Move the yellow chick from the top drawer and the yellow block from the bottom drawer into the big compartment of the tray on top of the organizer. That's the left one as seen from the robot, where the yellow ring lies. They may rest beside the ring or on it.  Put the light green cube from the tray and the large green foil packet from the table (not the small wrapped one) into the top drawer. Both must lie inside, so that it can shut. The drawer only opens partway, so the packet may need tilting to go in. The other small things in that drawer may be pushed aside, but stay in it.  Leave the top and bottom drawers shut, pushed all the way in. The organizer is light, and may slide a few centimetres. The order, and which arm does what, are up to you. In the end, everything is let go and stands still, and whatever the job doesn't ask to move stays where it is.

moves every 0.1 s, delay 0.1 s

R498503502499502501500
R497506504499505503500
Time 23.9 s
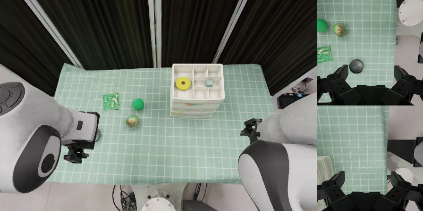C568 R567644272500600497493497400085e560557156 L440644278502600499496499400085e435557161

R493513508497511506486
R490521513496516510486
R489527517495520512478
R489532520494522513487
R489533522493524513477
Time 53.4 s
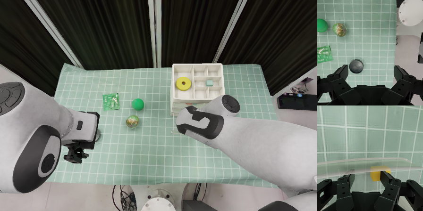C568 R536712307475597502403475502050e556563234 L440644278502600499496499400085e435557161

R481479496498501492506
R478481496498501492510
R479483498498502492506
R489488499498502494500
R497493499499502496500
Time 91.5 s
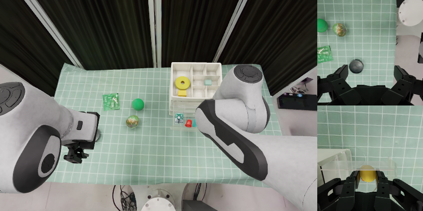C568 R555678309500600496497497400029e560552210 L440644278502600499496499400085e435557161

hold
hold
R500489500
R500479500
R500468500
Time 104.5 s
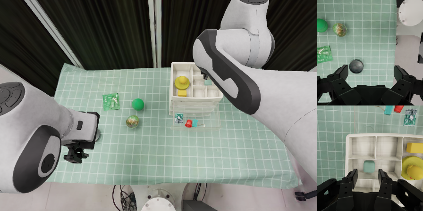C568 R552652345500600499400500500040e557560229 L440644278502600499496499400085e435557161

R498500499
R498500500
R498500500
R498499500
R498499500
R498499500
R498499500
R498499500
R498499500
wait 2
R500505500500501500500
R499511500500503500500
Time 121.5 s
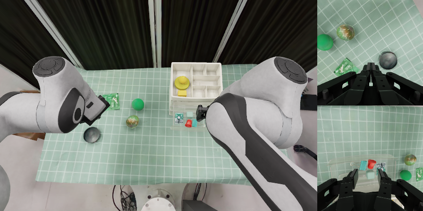C568 R541651298473596502404473507038e566550184 L436666309498600499436498423001e435550203

R517489446504501522500 L493529542498521502499
R516493445504502523500 L493531545498523503499
R512498452504501520500 L494528540499520502499
R512505451504501519500 L494529540499519502499
R511511451505501519500e508521450 L494529539499519502499
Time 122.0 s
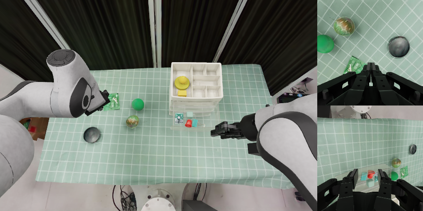C568 R549647283451587506413451509038e573554166 L434674321496600498419496441001e436553218

R510515452504501519500e505520454 L493527539499519502499
R509522454504501519500 L493527539499519502499
R508528457504501518500 L492527539499519502499
R506533459504501518500 L492528539499519502499
R501527468504500514500 L492523531499514502499
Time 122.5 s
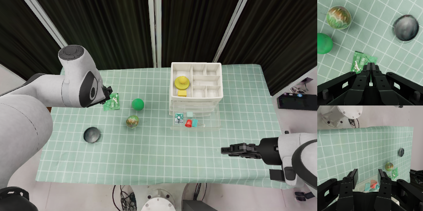C568 R556652270437577509424436510038e574558156 L433681331494600499409494459001e438558230

R499528470504500513500 L492524531499514502499
R499530471504500513500 L493524533499516501499
R501535469503501514500 L492525536499518501499
R500531474503501512500e502494513 L494522531499514501499
R501534474502500512500e504490524 L494523529499513501499
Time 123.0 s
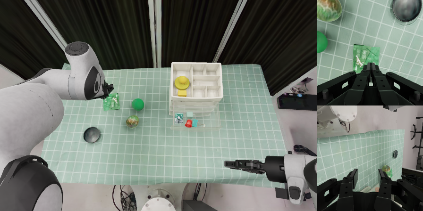C568 R560664260425565513436424509038e576559155 L431688342493600499403493478001e438564241

R502536473502500513500 L495524527499514502499
R504541471502500514500 L495525528499515502499
R502534475501500512500 L496521524500512501499
R502536475500499511500 L496523521500509501499
R501537475500498512500 L496526517500507501499
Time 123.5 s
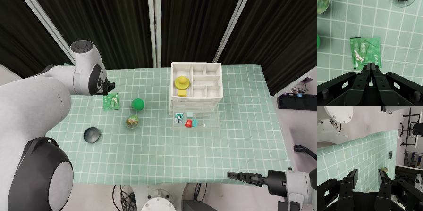C568 R564675251417554517447416508038e578556166 L430694349492600499401492492001e438569248

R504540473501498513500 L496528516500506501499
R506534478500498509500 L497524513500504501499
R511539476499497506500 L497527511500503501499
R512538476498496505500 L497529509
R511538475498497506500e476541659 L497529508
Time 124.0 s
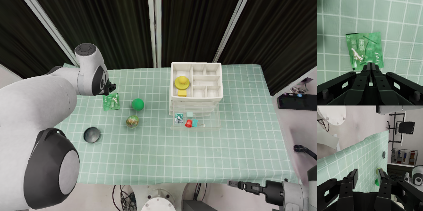C568 R566684245410539521461408506038e580553195 L429701351491600500400491496001e438574253

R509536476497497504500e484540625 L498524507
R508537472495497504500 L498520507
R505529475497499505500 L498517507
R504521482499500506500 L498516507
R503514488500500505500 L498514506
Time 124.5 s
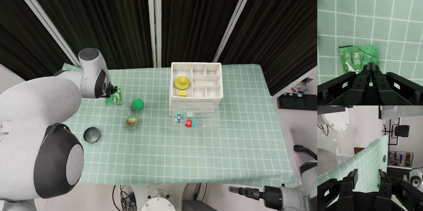C568 R569693240408536518465407506038e575562231 L429707352491600499400491497001e438577256

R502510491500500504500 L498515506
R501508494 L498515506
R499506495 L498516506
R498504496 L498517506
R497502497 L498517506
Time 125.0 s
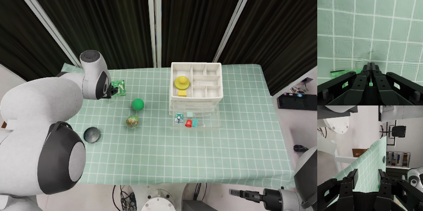C568 R570697236407532517468405507038e579569240 L429711352491600500400491497001e438578257

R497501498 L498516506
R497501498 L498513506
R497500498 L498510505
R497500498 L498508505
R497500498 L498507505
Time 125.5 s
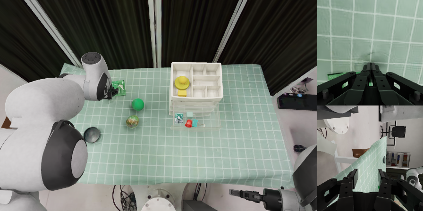C568 R571697236407532517468405507038e579570241 L429713352491600499400491497001e438580258

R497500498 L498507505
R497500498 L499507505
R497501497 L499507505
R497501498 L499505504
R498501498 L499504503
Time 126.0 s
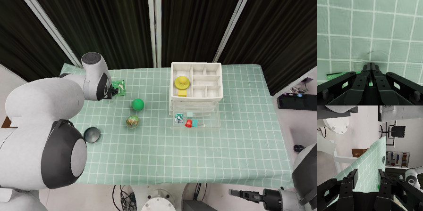C568 R570697236407532517469405506038e579571241 L429714353491600500400491498001e437581259

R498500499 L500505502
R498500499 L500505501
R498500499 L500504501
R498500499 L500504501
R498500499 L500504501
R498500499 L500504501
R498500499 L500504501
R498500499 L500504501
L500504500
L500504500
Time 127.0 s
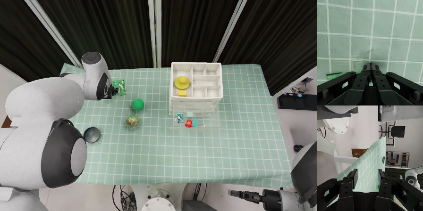C568 R570698236407531518469405506038e579571242 L429714353491600500400491498001e437581259

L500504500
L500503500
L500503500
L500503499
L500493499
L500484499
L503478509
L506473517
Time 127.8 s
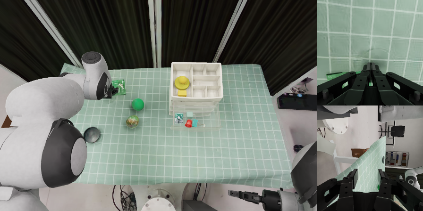C568 R570698236407531518470405506038e579571242 L429713354491600501400491498001e437581259

L511475528
L513480536
L512489530
L512496532497499501499
L511500531497499502499
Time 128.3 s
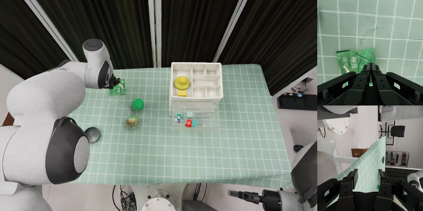C568 R570698236407531518470405506038e579571242 L432707364491600502400491499001e438583261

L509499526497499502499
L509501523498499502499
L509502519498499502499
L507505513498499502499
L506508507497499502499
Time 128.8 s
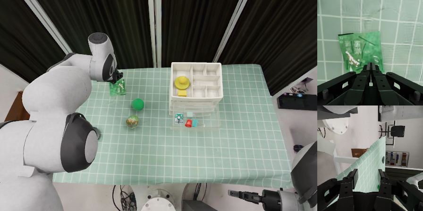C568 R570698236407531518470405506038e579571242 L434709374491600502400491499001e438592266

L505505503497499502499
L504504500497499502499
L504502499
L504502498
L504500498
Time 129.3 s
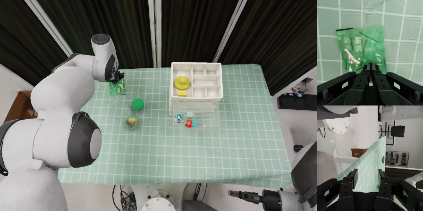C568 R570698236407531518470405506038e579571242 L435713376491600501400491499001e438596269

L504503497
L504506497
L504507497
L504507497
L504507496
L504507496
L504507496
L504507496
L504507496
L504507496
L504507496
L503507486
L501507477
L500507465
L499507454
L498506443497500501499
L497506435496500501499
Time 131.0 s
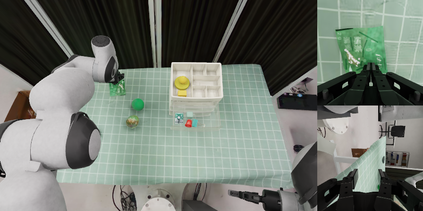C568 R570698236407531518469405506038e579571242 L434713374490599504400490499001e438594267

L497506431496500501499
L496506429495499501499
L496505429495499501499
L495505429496499501499
L495505430496499501499
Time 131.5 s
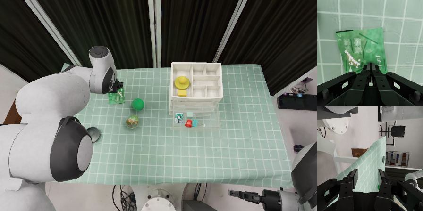C568 R570698236407531518469405506038e579571242 L434713360490599503400490500001e438584261

L495503430496498501499
L495502430496498501499
L495503431496497501499
L496502432497496501499
L497503432497496501499
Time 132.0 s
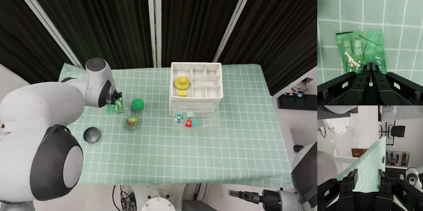C568 R570698236407531518469405506038e579571242 L434713347490599502400490500001e438576255

L498501433497495501499
L499502433497494501499
L500500433497492501499
L501501434497490501499
L503501435498488501499
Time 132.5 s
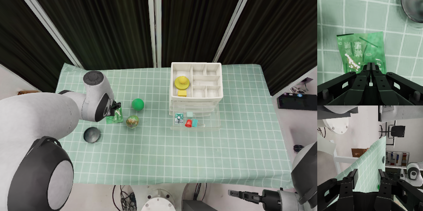C568 R570698236407531518469405506038e579571242 L434713331490600501401491494001e438569248

L505501436498486501499
L507501437498484501499
L508501437497482501499
L510499439498479501499
L512499440498478501499
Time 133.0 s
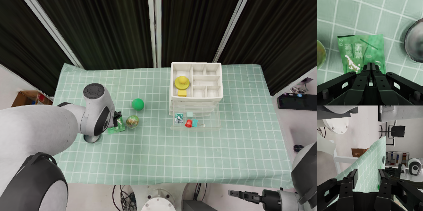C568 R570698236407531518469405506038e579571242 L436713316490600499403490477001e439564241

L515498442498476500499
L518498443498474500499
L521499446499473500499
L523500448499472500499
L526501451499472499499
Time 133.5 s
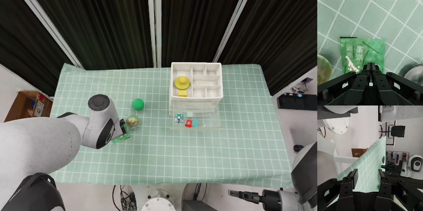C568 R570698236407531518469405506038e579571242 L442713303490599496414489451001e442561235

L528501453499473499499
L530502456499474499499
L531503458499476499499
L532501460498478499499
L533501461498480499499
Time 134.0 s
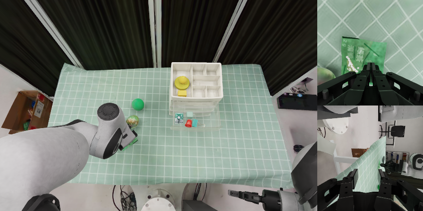C568 R570698236407531518469405506038e579571242 L451713295491599494430490430001e445559231

L535500462498482499499
L537499462498483499499
L537498463498485499499
L537499464498486499499
L536499465498487499499
